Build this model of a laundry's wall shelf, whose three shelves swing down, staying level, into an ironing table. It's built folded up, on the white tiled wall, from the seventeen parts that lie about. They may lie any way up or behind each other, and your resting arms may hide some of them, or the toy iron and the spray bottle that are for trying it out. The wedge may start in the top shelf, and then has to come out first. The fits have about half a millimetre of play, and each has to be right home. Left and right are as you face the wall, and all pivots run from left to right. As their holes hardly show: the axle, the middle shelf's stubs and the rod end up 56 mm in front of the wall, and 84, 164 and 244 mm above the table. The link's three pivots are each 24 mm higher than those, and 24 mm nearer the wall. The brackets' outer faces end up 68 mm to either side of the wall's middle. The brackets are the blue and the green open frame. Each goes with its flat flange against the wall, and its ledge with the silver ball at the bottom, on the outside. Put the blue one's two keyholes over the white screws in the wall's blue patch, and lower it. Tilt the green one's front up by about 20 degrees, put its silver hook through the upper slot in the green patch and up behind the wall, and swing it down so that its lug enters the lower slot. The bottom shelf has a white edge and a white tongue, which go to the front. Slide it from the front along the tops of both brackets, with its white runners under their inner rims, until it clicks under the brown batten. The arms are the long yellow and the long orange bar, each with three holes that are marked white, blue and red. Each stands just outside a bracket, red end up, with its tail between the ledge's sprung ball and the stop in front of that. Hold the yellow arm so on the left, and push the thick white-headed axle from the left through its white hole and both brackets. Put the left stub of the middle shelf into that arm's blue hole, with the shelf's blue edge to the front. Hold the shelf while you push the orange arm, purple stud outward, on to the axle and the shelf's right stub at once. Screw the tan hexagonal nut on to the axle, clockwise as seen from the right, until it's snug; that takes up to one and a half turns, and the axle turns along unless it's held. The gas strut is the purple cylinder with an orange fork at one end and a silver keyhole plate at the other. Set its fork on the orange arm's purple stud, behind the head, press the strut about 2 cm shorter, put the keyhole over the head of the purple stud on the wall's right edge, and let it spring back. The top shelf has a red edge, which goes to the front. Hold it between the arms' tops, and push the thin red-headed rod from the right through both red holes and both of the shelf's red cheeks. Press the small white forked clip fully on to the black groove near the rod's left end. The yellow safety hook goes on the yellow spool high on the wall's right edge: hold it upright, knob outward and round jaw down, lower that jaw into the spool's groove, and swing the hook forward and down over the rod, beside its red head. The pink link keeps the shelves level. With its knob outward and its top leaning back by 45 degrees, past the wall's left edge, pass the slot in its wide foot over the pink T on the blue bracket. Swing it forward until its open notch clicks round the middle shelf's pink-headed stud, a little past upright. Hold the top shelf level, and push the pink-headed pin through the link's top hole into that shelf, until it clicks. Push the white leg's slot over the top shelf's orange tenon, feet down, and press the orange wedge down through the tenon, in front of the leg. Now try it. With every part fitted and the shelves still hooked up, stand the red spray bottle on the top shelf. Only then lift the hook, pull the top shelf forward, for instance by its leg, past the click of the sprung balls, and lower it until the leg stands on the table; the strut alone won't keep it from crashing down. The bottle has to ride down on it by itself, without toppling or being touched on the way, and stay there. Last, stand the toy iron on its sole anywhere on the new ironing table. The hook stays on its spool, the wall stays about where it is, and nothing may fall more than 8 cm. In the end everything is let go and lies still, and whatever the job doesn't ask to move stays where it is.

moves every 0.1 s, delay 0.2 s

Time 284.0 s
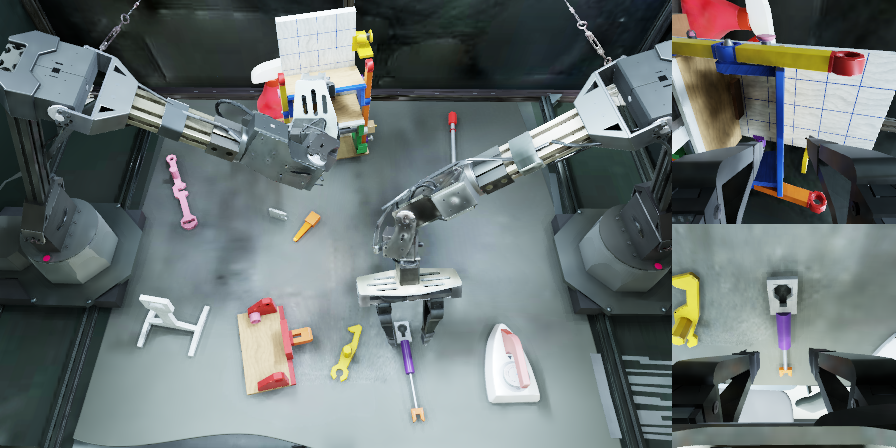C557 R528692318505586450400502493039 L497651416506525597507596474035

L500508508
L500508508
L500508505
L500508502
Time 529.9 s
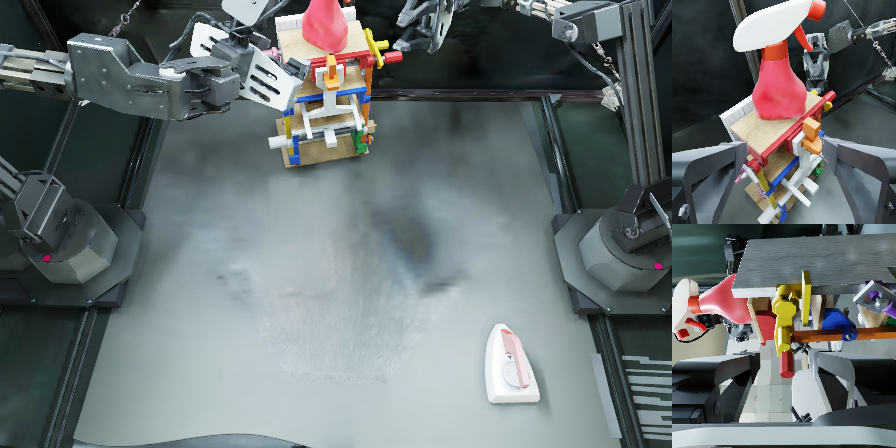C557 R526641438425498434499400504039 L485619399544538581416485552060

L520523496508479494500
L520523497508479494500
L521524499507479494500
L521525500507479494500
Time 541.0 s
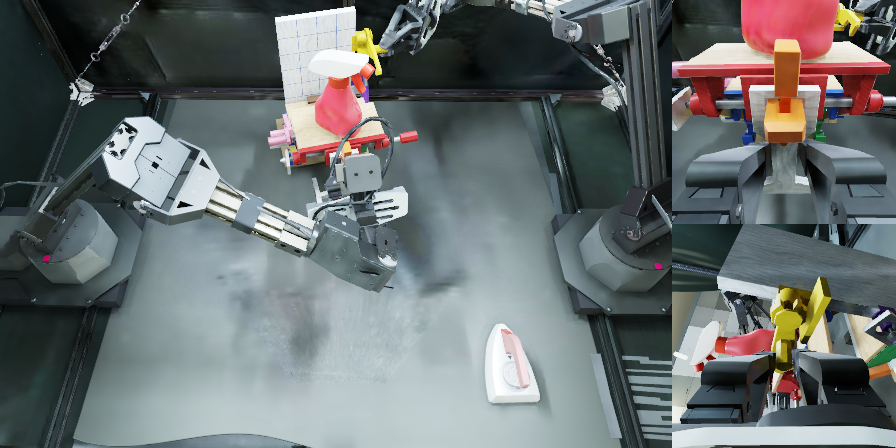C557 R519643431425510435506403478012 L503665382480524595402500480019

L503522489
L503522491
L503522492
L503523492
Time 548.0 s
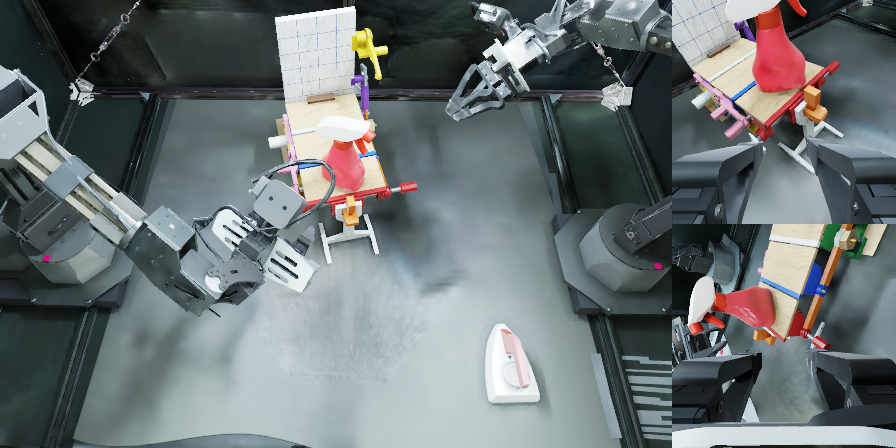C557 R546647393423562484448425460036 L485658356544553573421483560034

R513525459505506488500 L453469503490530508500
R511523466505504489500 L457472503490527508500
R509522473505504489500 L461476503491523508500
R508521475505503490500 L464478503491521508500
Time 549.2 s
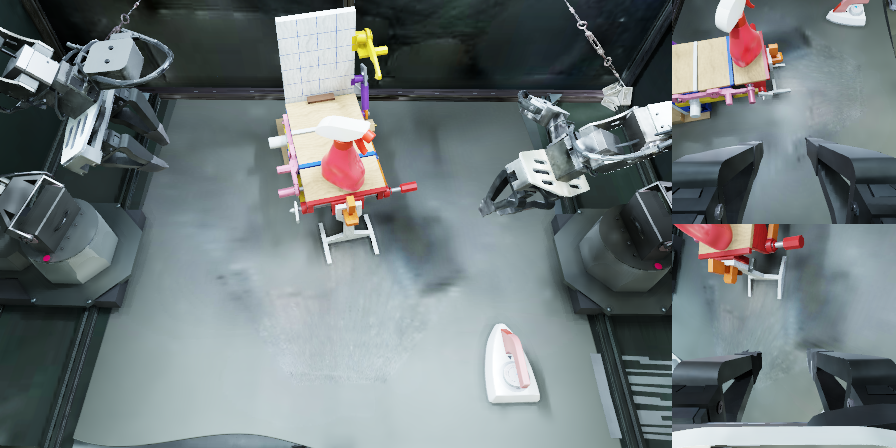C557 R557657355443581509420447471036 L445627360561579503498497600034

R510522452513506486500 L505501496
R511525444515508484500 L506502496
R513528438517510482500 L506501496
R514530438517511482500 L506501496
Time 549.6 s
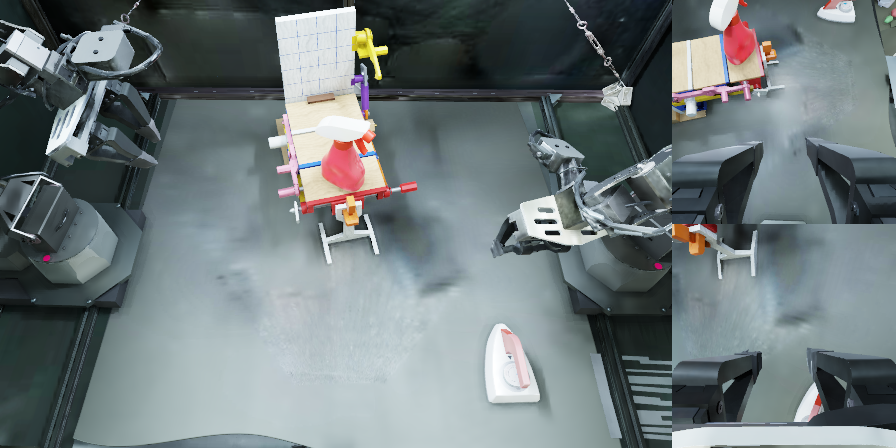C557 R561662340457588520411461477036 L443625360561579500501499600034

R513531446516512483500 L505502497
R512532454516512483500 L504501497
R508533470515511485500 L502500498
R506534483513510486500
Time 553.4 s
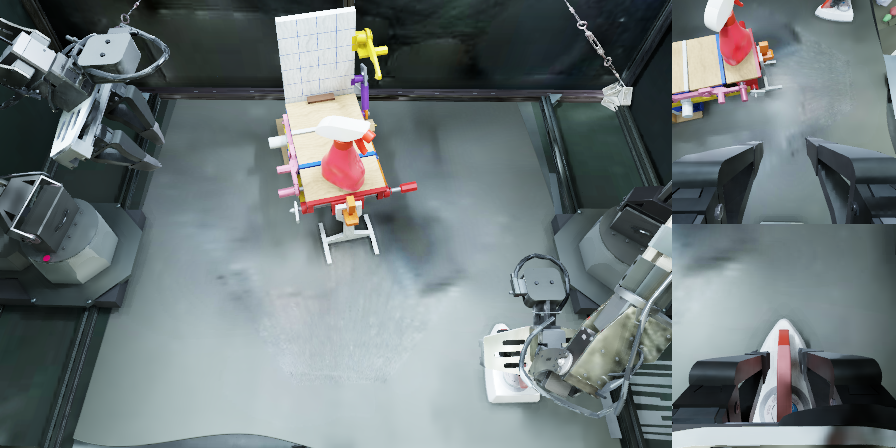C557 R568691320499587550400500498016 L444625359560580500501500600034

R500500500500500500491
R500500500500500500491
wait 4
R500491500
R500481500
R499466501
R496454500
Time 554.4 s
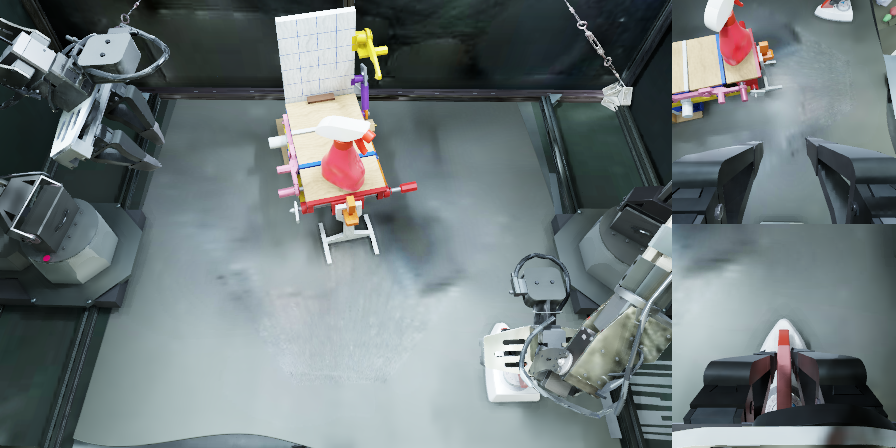C557 R568691320499587550400500498010 L444625359560580500501500600034

R492443507
R488437514
R483435522498502502491
R482436526498502502491
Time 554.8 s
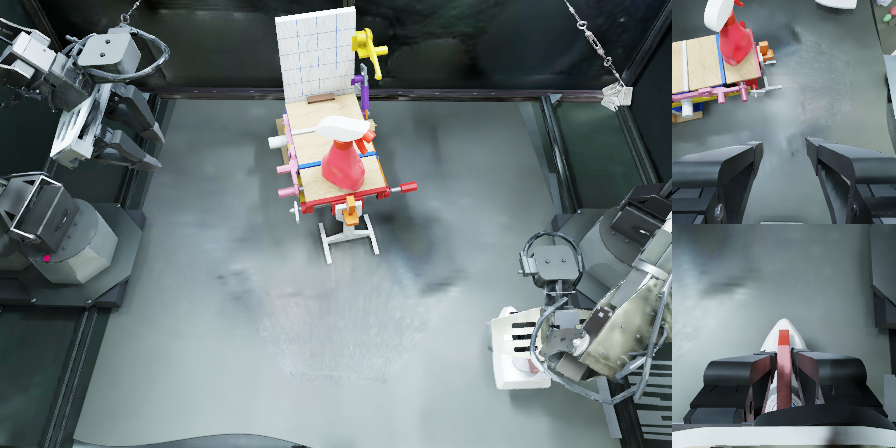C557 R568676323500586551400502497010 L444625359560580500501500600034

R480438529499502502491
R479439532499501503491
R477442535499501503491
R476443537499501503491
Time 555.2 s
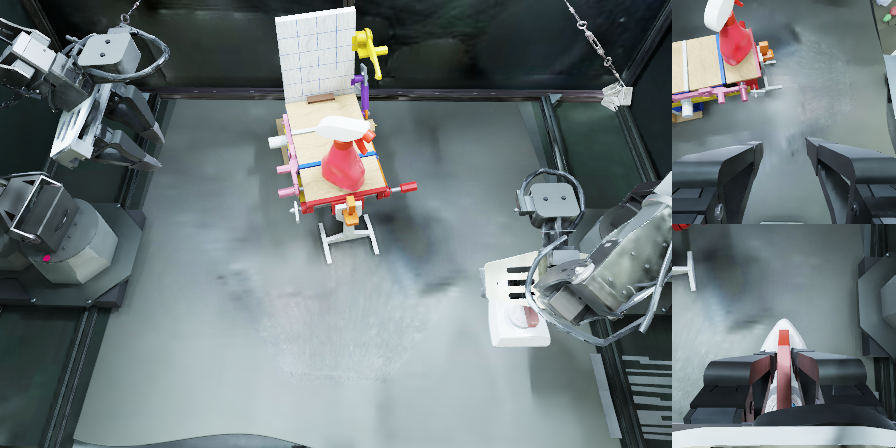C557 R562656332501586551400502499010 L444625359560580500501500600034

R475445540499502503491
R475447541499502503491
R473450544499502503491
R472451546499502503491
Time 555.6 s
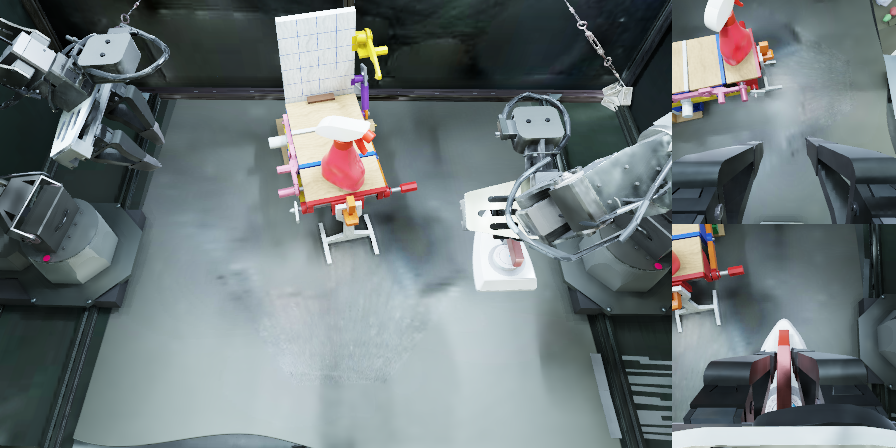C557 R555639345502586550400503499010 L444625359560580500501500600034

R474460542500502503491
R477469536500502503491
R478474532
R484480522
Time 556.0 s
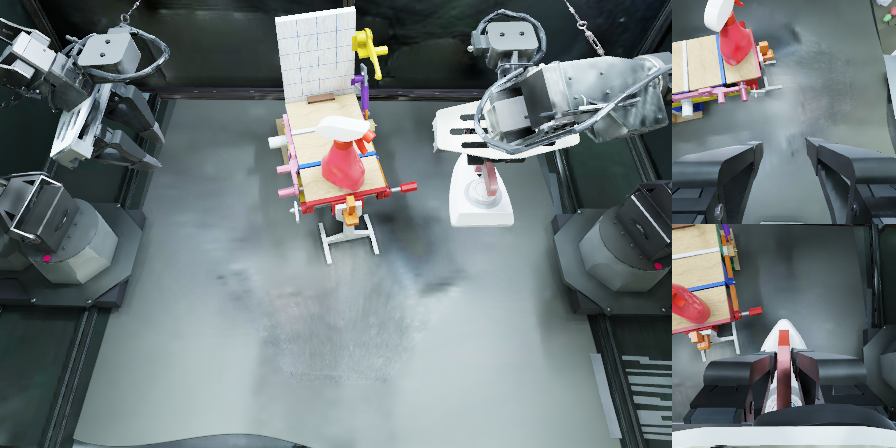C557 R547625361502587550400502501010 L444625359560580500501500600034

R484483525
R481482528
R478480534500501503491
R484484526501502503491
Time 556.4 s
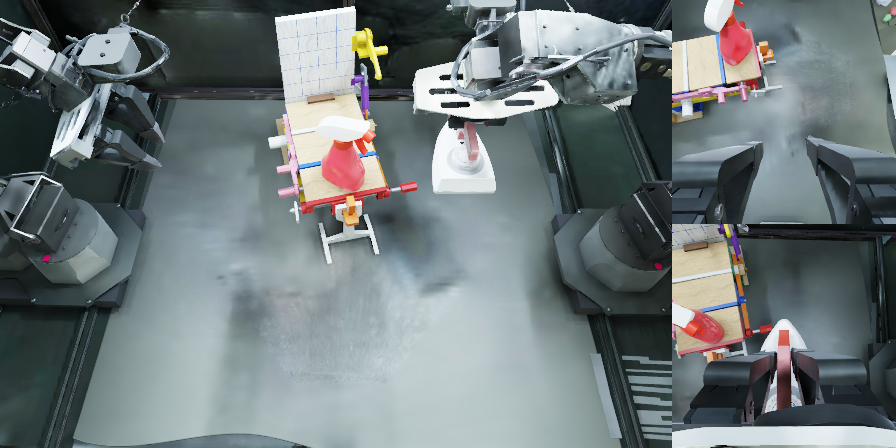C557 R541620369502587549400502501010 L444625359560580500501500600034

R483486526501502503491
R479487528
R477487535
R484489528500501503491
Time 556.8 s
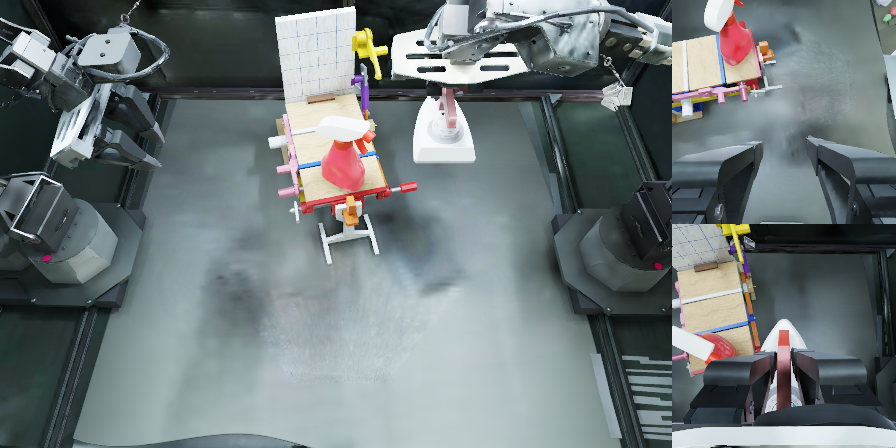C557 R535617379503587549400502502010 L444625359560580500501500600034

R483492527500501503491
R479494529
R475495534
R483494527501500503491
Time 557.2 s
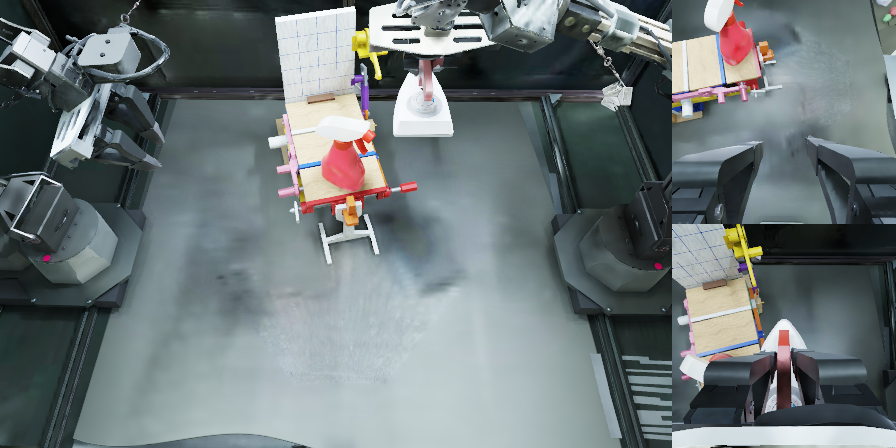C557 R529616389504587549400502503010 L444625359560580500501500600034

R483497526501501503491
R480500528501500504491
R476503533501500503491
R484500526501501503491
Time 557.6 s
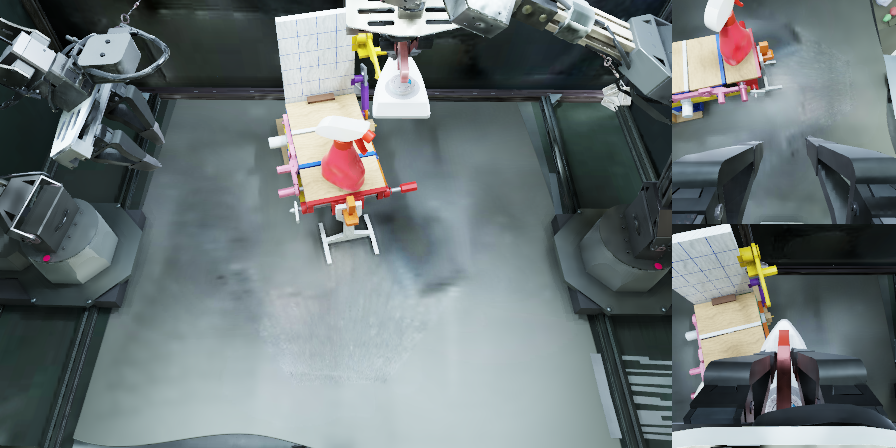C557 R523617399504587549400503504010 L444625359560580500501500600034

R484503523501500504491
R481506524501500504491
R477510528501500504491
R484504523501500503491
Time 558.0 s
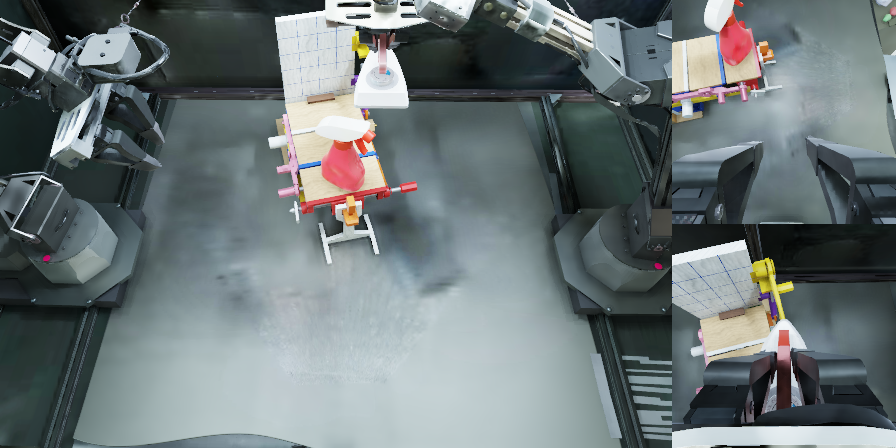C557 R517622408505587548400503505010 L444625359560580500501500600034

R485507520502500503491
R483512518502500504491
R480518520502500504491
R486509516501500504491
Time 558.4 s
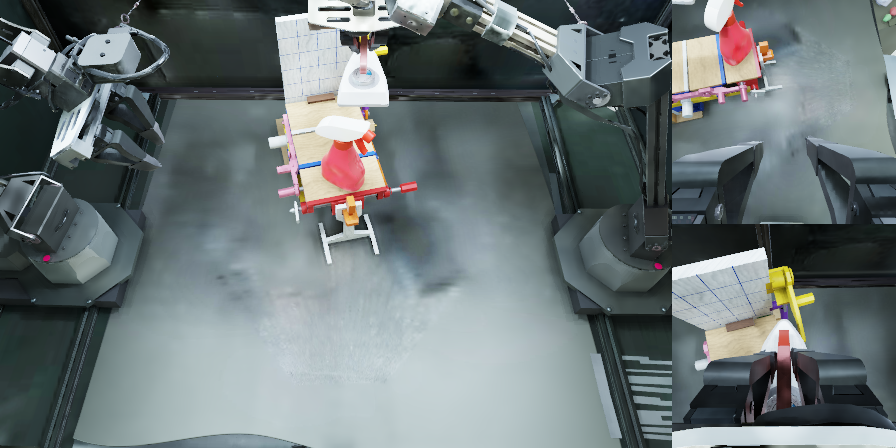C557 R511629415506587548400503506010 L444625359560580500501500600034

R486511510501501504491
R484515504501501505491
R482520500502500504491
R487512499502499503491
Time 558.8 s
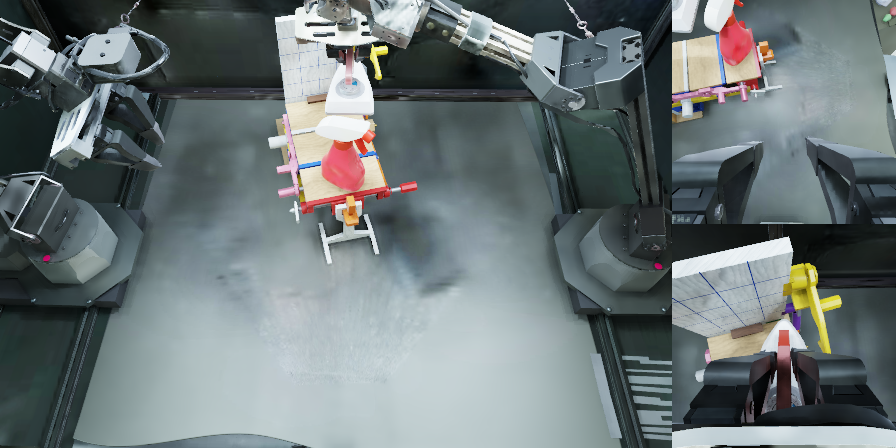C557 R507637420506587548400504506010 L444625359560580500501500600034

R490509497501499503491
R490508495501499503491
R490508494501499503491
R491506494501499503491
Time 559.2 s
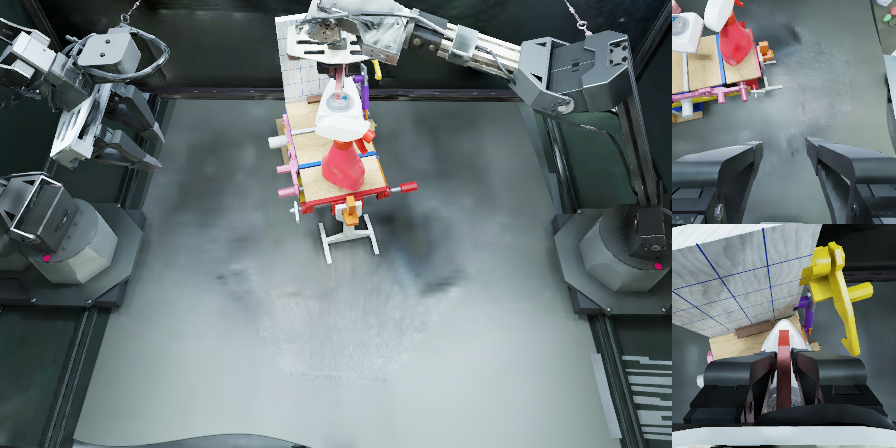C557 R503647421506587548400502508010 L444625359560580500501500600034

R492500495501498503491
R494498497501498503491
R496498497501499503491
R496498497501499503491
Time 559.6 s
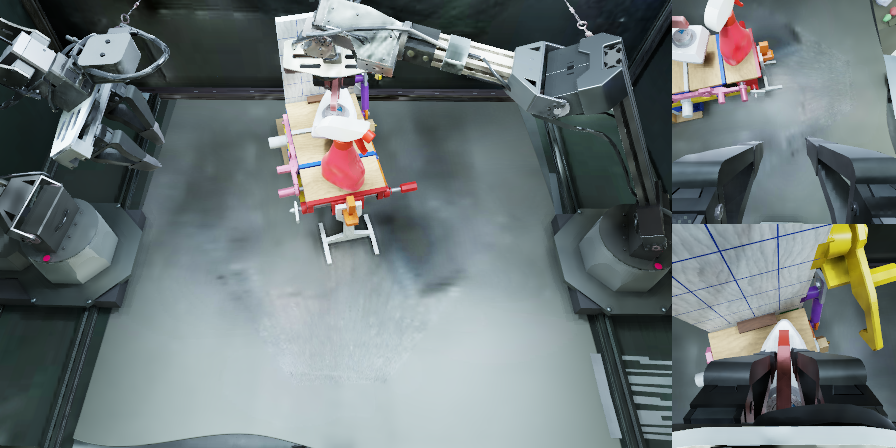C557 R501652420505587548400502507010 L444625359560580500501500600034

R496497497501499503491
R496497497502499503491
R496496497502499503491
R496493497502499503491
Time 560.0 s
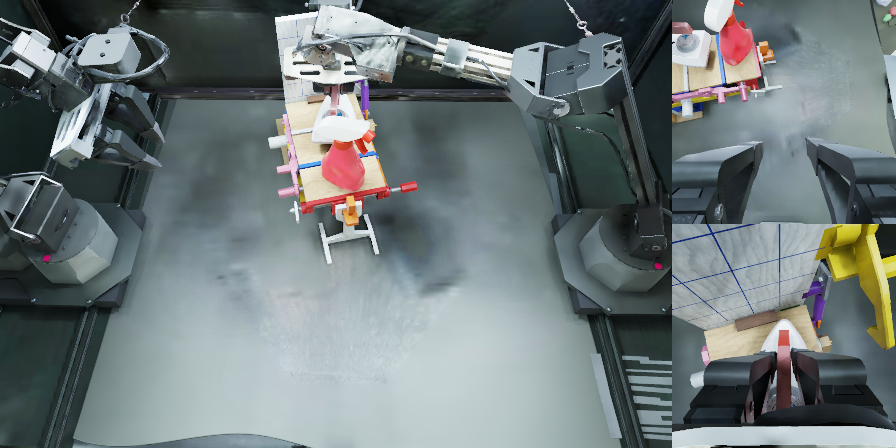C557 R501655420506588548400502508010 L444625359560580500501500600034

R496489497501499503491
R496488497501499503491
R496487497501499503491
R496488497501498503491
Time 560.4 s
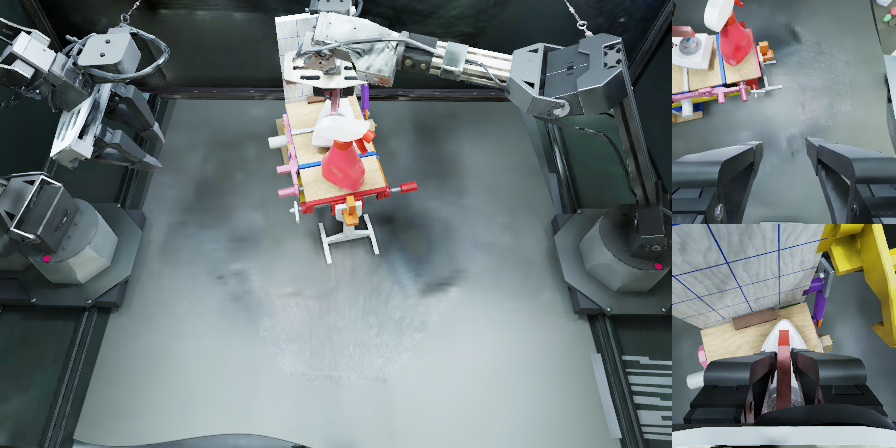C557 R502657420506587548400503508010 L444625359560580500501500600034

R495487497501498504491
R496488498501499504491
R497488499501499503491
R499489499
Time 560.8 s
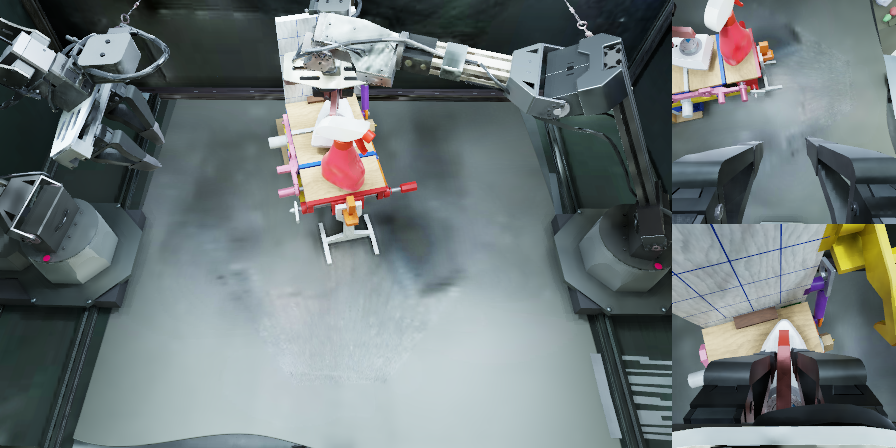C557 R501657420506587548400502507010 L444625359560580500501500600034

R500490500
R500492500
R500497501
R500499501
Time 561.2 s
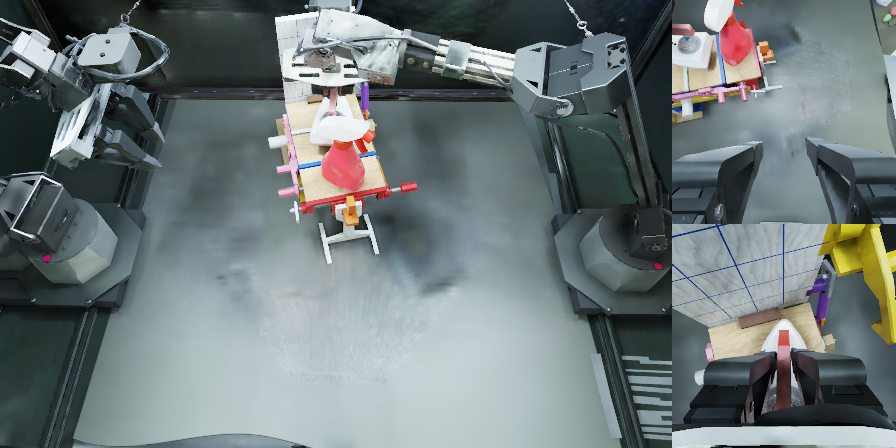C557 R501655419504587549400500507010 L444625359560580500501500600034

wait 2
R500502500501500500491
R500504500502500500491
R500507499502499500491
R501510498
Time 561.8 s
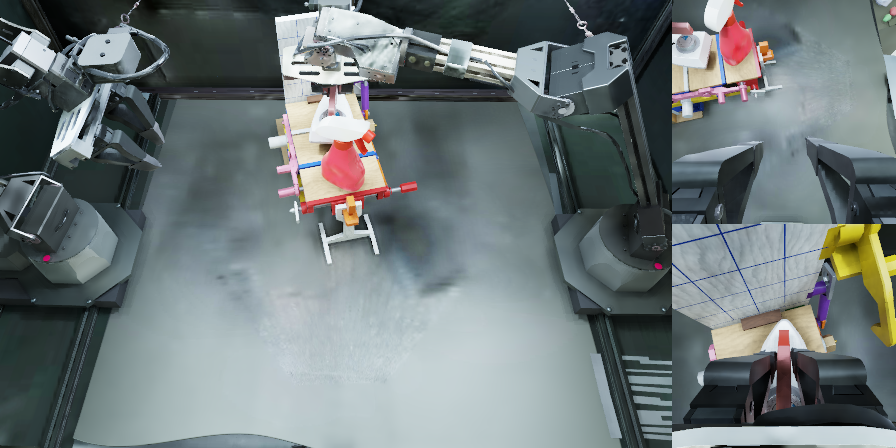C557 R500654419503587550400499506010 L444625359560580500501500600034

R501511498
R502510498
R502511498
R502511499
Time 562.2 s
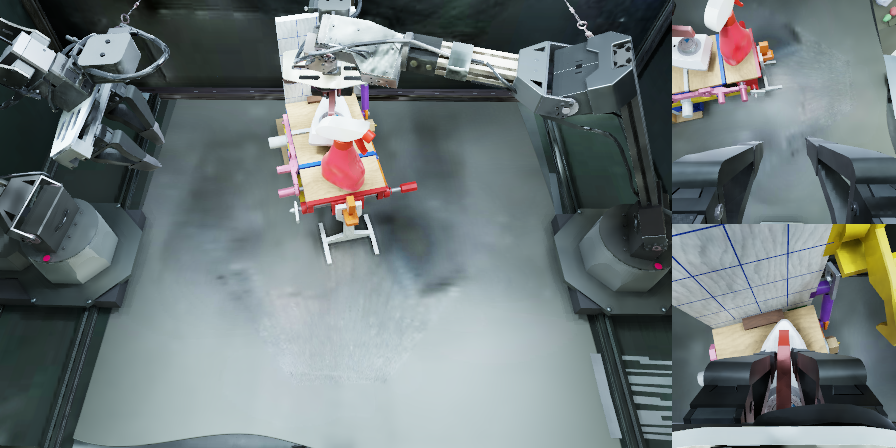C557 R500655419502586551400499505010 L444625359560580500501500600034

R502511499
R502511499
R501511498
R501511499
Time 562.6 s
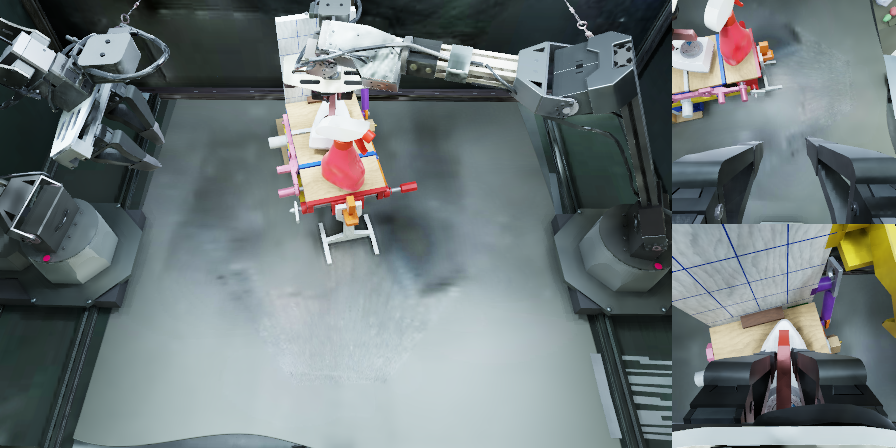C557 R500657419501586551400499505010 L444625359560580500501500600034

R502512499
R502514499
R502512498
R502509499
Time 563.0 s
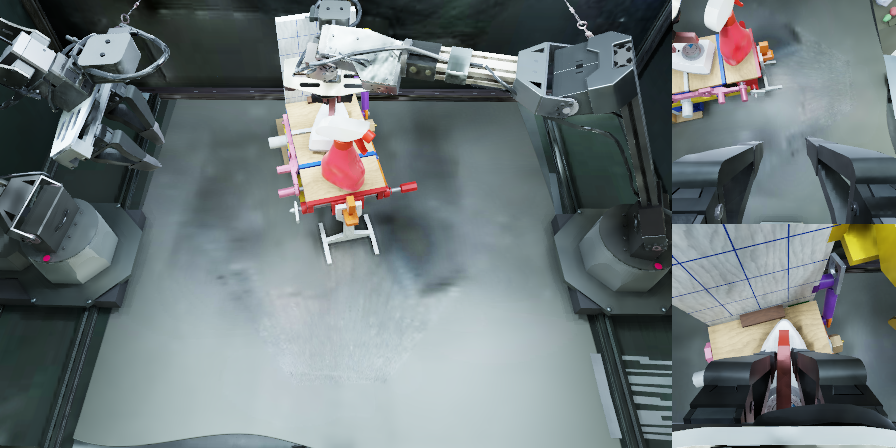C557 R500659419501586551400498505010 L444625359560580500501500600034

R502508499
R502508499
R502508499
R502508498
R502506499
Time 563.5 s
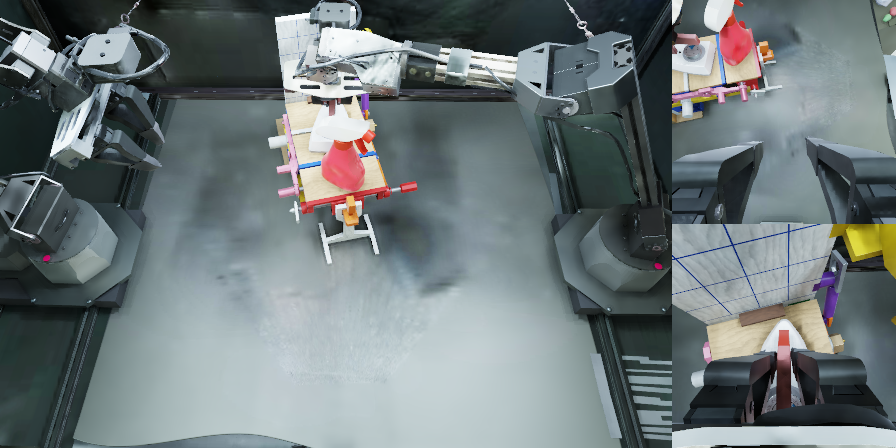C557 R500660419501586551400498505010 L444625359560580500501500600034

R502505500
R500500500500500500491
R500500500
hold
